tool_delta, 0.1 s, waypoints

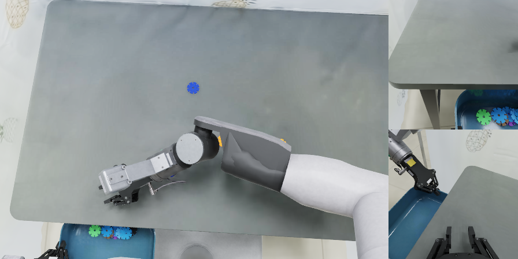R -200 803 58, -79 54 -30, -37 -3 93, 27. L -337 915 -63, 9 67 74, 100 -7 -5, 3. Camera 854, -1 97 25, 100 1 0

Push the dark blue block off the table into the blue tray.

R464537446498499501501 L500500500500500500497
